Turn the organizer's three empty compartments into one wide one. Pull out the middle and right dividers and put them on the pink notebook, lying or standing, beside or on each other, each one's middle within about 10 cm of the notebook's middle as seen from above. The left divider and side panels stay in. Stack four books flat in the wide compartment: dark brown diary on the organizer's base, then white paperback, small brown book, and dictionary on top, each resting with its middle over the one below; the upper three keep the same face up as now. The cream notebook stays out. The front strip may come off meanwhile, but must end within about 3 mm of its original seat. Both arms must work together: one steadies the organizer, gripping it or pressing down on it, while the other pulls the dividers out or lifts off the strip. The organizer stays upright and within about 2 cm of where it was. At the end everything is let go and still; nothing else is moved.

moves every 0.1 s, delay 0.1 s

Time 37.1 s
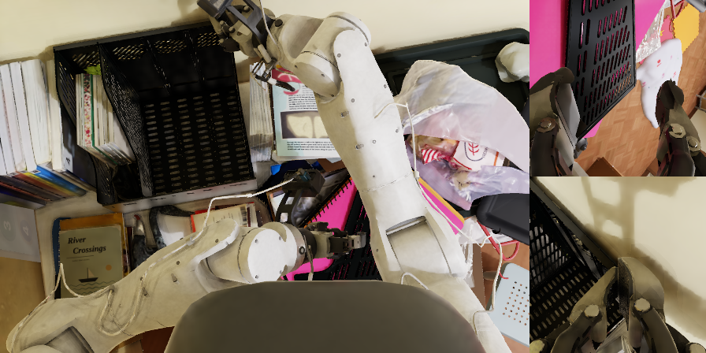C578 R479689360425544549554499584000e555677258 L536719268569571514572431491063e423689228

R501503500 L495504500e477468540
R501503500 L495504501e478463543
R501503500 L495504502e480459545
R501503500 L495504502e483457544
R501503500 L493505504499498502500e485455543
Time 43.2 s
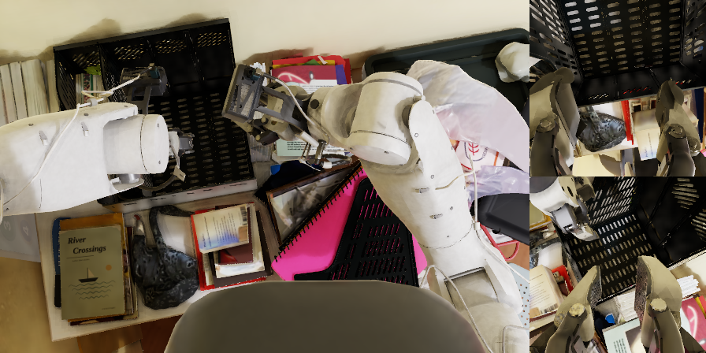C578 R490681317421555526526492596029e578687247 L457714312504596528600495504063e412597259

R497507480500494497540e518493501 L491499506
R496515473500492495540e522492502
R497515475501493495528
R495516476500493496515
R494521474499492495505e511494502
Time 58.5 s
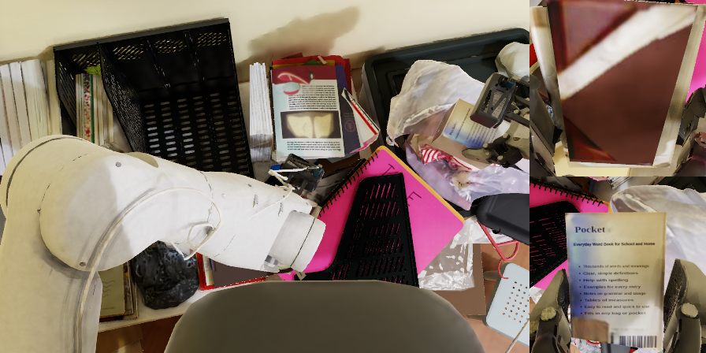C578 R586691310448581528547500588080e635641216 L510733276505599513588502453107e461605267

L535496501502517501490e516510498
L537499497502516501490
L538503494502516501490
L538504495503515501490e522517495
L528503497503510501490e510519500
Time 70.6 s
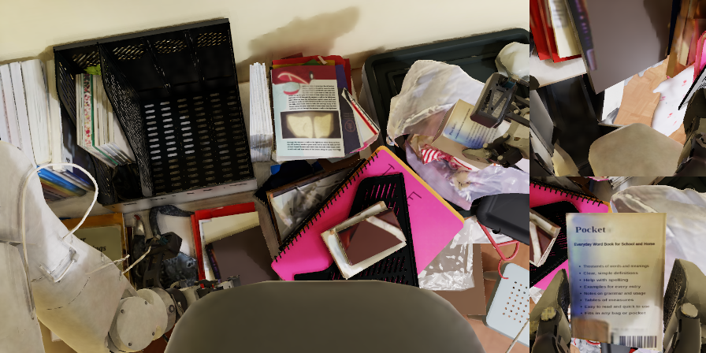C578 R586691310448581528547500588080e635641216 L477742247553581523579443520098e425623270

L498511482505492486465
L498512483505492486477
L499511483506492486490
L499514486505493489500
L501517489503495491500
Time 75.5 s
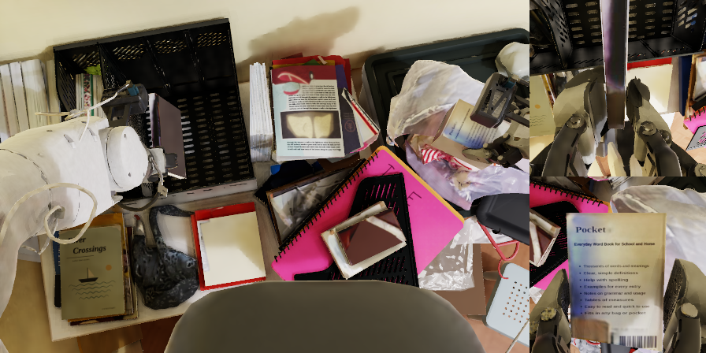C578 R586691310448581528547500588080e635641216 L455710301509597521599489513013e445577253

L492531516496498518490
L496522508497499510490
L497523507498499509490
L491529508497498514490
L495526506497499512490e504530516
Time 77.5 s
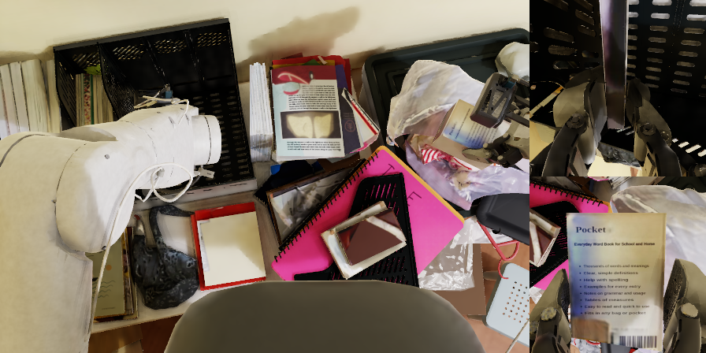C578 R586691310448581528547500588080e635641216 L446740309464593509593534518013e453611271

L499499502
hold
hold
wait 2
L500500500500500500515
L500500500500500500515
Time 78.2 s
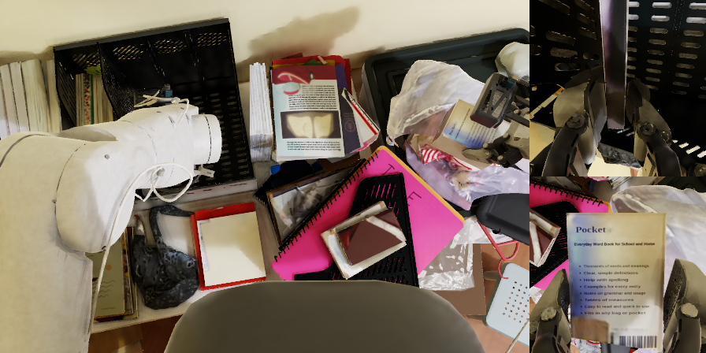C578 R586691310448581528547500588080e635641216 L446740310464593510592534518013e453611271

L500500500500500500513
hold
hold
hold
hold
L509507502500500500517
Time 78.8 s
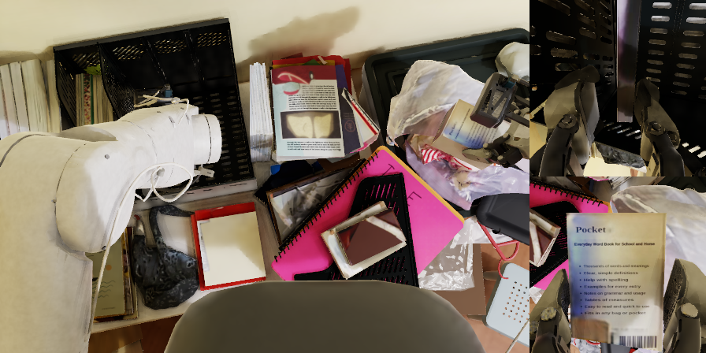C578 R586691310448581528547500588080e635641216 L446740310464593510592534518027e453612271

L517513504500500500517
L521519502499500499531
L517521501499500499522
L515526501500500500526
L514530500500500500515
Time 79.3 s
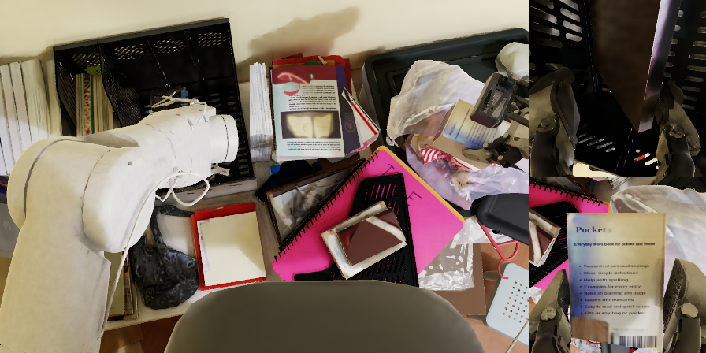C578 R586691310448581528547500588080e635641216 L453747312464593510592533518066e457619271

L512533499499500500511e501536501
L509532500e499537499
L510521499
L511509499
L511499501
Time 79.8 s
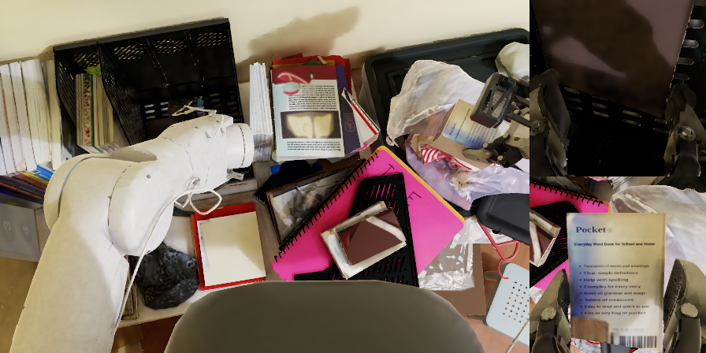C578 R586691310448581528547500588080e635641216 L457759312464593510592534518080e458633271

L511496500
L508473499500501499540
L506450499501502498540
L503439497504507495528
L503440492505512492509
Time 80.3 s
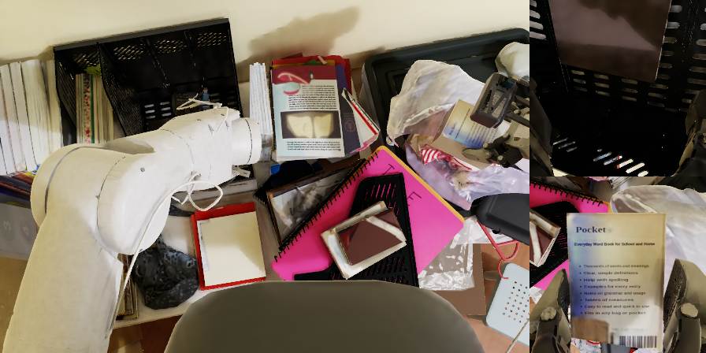C578 R586691310448581528547500588080e635641216 L461747312466593512594532516115e458622271

L510449484503514492500
L518458483502516493500e484452486
L527474481500516495500e494471489
L531484483499514496500
L528491486499512497500
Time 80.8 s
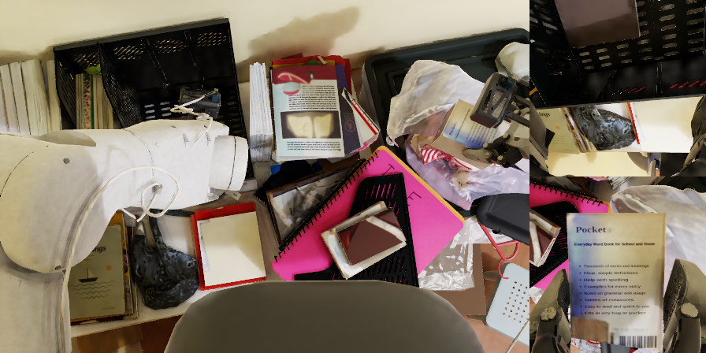C578 R586691310448581528547500588080e635641216 L469727305482596523598520492119e452597266

L528495486499512498500
L532497485498513499500
L534498484498513499500
L534499486498512499500
L535501485497512500500e509506501
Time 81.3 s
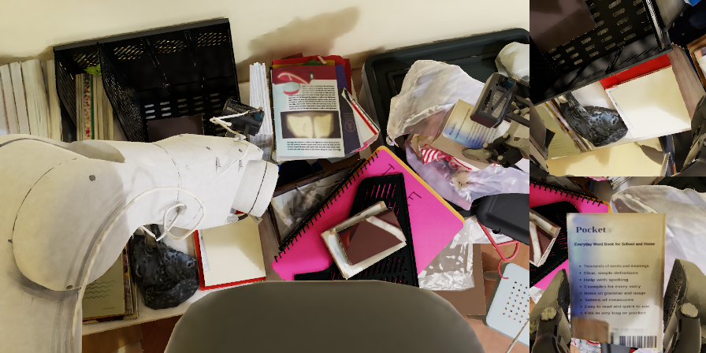C578 R586691310448581528547500588080e635641216 L484725299490597524594517471119e458595264

L536501486498513500500e507508502
L525502489498508499500
L524503488498508499500
L530503487498510500500
L537504484497512500500e510512502
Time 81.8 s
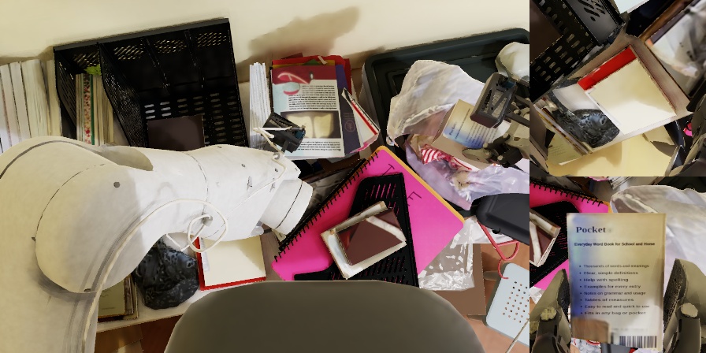C578 R586691310448581528547500588080e635641216 L498725293494597522587516453119e462597264

L525503489498508500500e500513506
L525503488498507499500
L530503486498510499500
L537504484498512499500
L524503489499508500500e503514504
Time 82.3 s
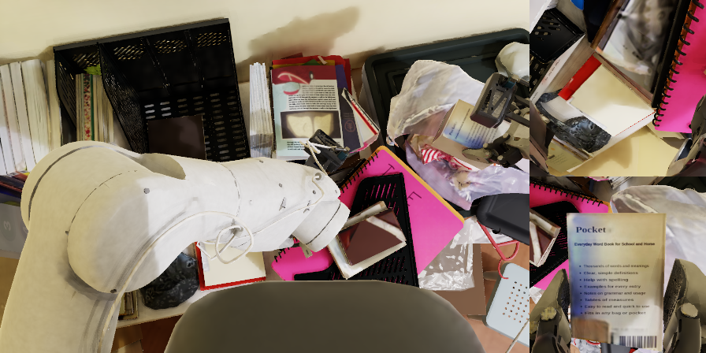C578 R586691310448581528547500588080e635641216 L513727287498598520577515438119e468602264

L524503489500508500500e501517506
L530504484498509499500
L537505481499511499500
L525503488500507499500
L524503488500507499500e504517503
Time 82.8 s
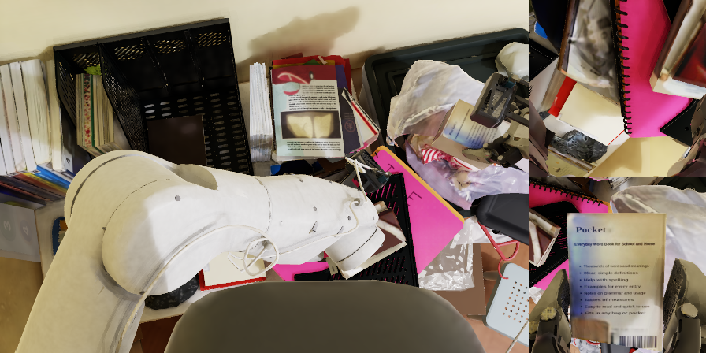C578 R586691310448581528547500588080e635641216 L527728282502598521566514427119e474607263

L529504487501509499500e505521503
L534506480499508498500
L524504485500506499500
L520503489501506499500
L518503490501505499500e500521504
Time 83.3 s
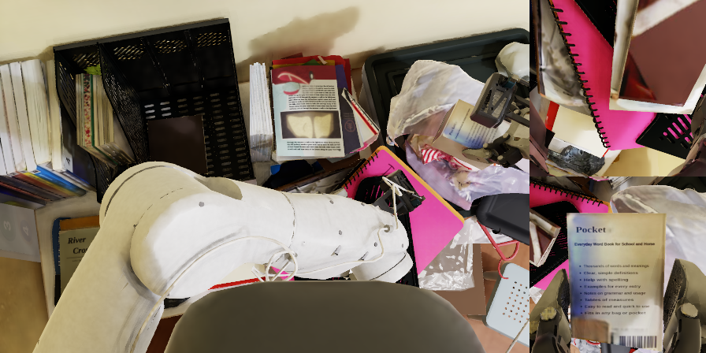C578 R586691310448581528547500588080e635641216 L539730276506597522556515419119e478614263

L517504488500504499500e498523504
L514504489499503499500
L512502492
L510502493500502500500
L509502493500502499500
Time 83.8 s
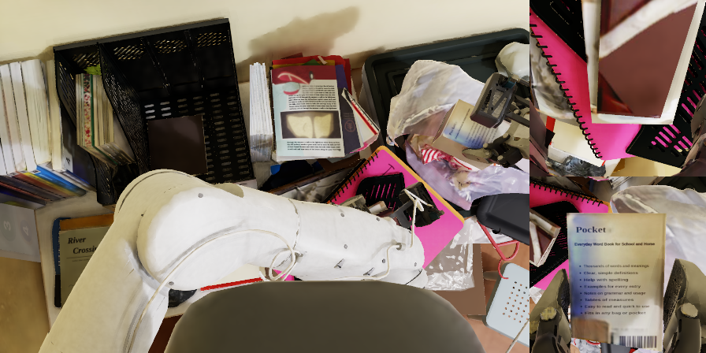C578 R586691310448581528547500588080e635641216 L546731273508597524551516416119e478621264

L507502493499502499500
L507501494500502500500
L507501495500502500500
L506502494
L503501496
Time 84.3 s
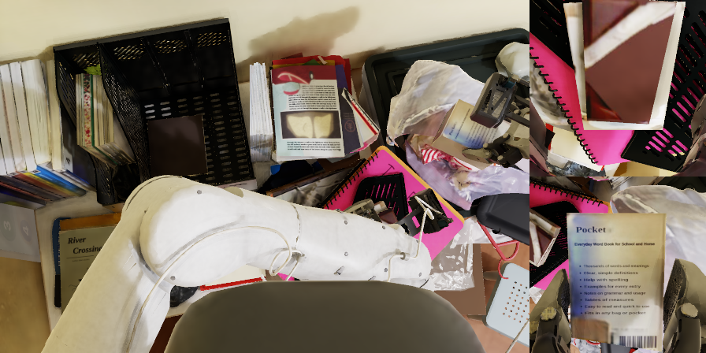C578 R586691310448581528547500588080e635641216 L550731272510596524548517414119e478626264

L501501497
hold
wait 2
L500515500
L499530502
L497524499
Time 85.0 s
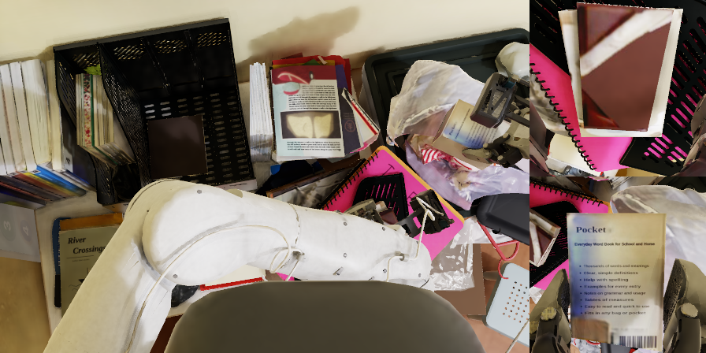C578 R586691310448581528547500588080e635641216 L550735272511596525548517414119e478630264

L497519499
L498521502e496523498
L497516501499500500468e496518499
L498507498498499500468
L500501500500500500479
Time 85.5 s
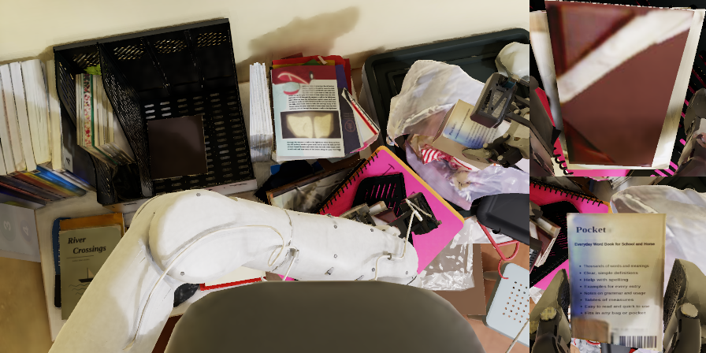C578 R586691310448581528547500588080e635641216 L549744272510597524548516414108e477640263

L500501500500500500482
L499501500500500500482
L499500500500500500482
L500494499
L501489498
L500470501
L497455504e486477510
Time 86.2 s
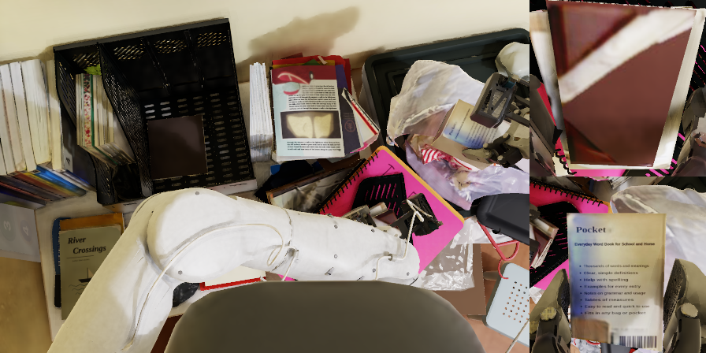C578 R586691310448581528547500588080e635641216 L549741271510597523548516414106e477638264

L499467505e489485507
L502487502
L501498499
L501498500
L501498501
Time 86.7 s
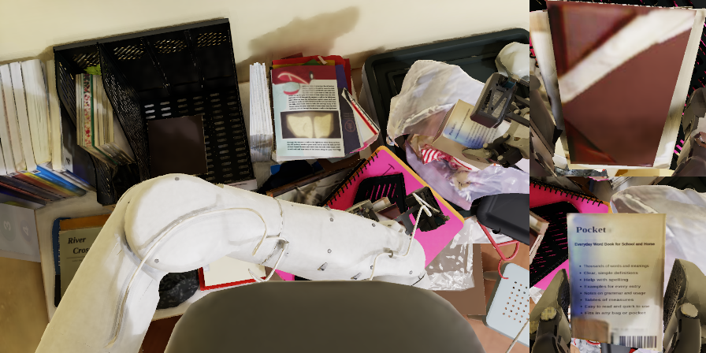C578 R586691310448581528547500588080e635641216 L548731272510597524548516414106e473633266

L501498501
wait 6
L487493503499497500490
L474486506499493500490
L467482509499491500490
L481488504499495500490
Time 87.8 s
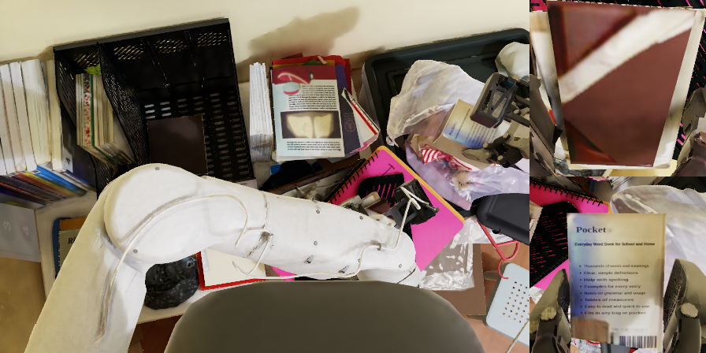C578 R586691310448581528547500588080e635641216 L542728274508597523554515417106e468630269

L481488504499496500490
L474485505499494500490
L468482509499492500490
L481489505499495500490
L481489504499495500490
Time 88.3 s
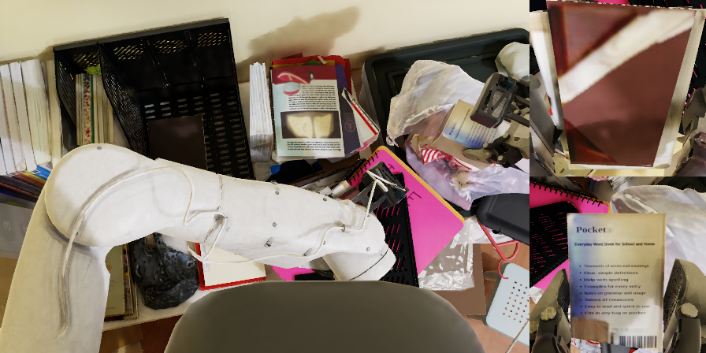C578 R586691310448581528547500588080e635641216 L530721277506597522562514423106e456625272

L474485504498493500490
L468482508499492500490
L481488505500495500490e484483500
L480489505499495500490e485481498
L473485509500494500490
